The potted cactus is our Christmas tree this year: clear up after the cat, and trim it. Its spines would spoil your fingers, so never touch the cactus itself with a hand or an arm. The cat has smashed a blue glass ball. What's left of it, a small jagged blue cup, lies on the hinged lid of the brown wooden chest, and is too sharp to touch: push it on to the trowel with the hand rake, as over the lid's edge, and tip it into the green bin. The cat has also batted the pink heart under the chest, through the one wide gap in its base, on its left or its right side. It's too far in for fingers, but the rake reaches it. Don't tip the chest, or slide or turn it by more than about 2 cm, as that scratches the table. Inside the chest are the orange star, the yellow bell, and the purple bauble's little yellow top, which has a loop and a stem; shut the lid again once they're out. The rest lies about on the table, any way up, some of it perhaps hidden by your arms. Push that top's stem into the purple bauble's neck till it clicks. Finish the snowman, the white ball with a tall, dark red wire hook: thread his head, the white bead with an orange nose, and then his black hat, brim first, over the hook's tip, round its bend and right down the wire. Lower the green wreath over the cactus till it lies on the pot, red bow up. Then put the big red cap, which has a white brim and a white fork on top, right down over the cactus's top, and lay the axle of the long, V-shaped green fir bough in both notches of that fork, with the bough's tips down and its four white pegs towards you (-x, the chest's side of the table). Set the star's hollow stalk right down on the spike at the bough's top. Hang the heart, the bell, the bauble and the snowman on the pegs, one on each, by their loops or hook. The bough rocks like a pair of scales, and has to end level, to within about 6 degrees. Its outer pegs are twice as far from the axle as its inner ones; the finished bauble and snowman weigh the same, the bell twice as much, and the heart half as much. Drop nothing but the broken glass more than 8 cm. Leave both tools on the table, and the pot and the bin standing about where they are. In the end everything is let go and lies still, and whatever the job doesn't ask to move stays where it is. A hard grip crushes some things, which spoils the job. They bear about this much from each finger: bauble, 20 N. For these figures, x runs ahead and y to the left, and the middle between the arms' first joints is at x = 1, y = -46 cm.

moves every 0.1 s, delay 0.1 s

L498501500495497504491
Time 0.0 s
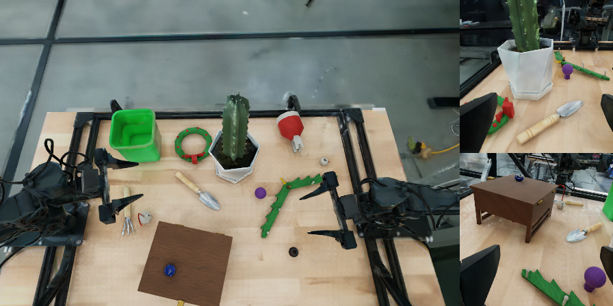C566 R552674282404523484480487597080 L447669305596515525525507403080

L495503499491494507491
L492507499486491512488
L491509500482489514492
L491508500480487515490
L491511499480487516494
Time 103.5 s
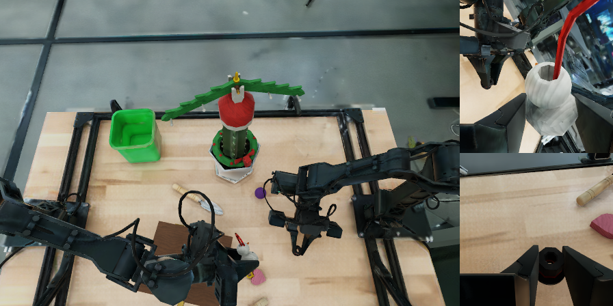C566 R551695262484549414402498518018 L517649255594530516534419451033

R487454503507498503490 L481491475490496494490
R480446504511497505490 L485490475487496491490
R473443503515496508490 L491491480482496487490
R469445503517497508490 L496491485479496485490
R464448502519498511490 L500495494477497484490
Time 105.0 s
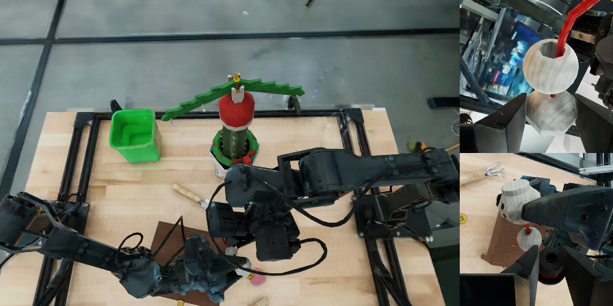C566 R506643262453578458415447497018 L515647253596480517475411538033

L504501502
hold
hold
hold
hold
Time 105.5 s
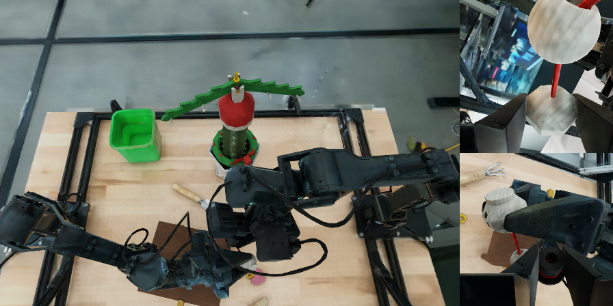C566 R506643262453578458415447497018 L517648255596479515474412540033

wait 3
R500503502499498503490
R500505505498497506490
R499507505499497505490
R498505504499499503490
R499502502
hold
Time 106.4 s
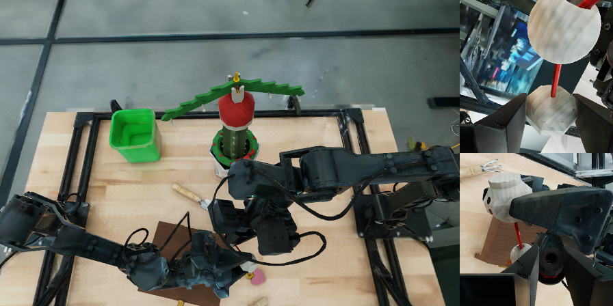C566 R506646264450574455418442495018 L517648255596479515474412540033

hold
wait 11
R499500501498499499490
R499501502495499498490
R498503504496500498490
R497504504
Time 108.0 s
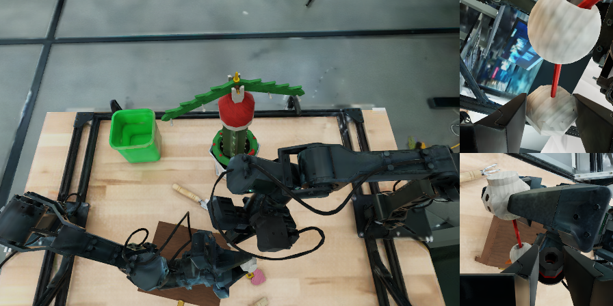C566 R506646265451573452418443497018 L517648255596479515474412540034

R497506504
R496506505
R497504504
R499501502
hold
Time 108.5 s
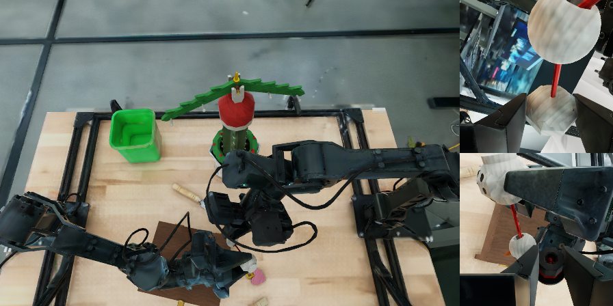C566 R504648267452573452417444498018 L517648255596479515474412540034

hold
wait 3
R500500499500500500514
R501501500
R501500501500500500511
R502498502
